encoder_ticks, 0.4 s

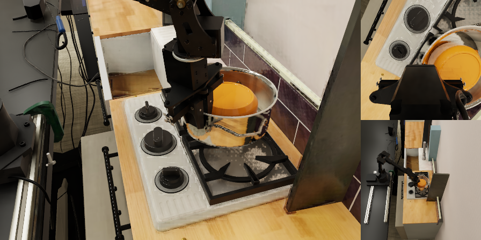R joints -26 14 7 7 67 -152, 324 -139 100, 8 6 -99, 83 55 10, 9. Camera 226 -456 356, 18 77 -62, 97 -26 -4
1755,2208,2122,2129,2808,322,9

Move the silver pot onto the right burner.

1710,2303,2079,2165,2787,196,0
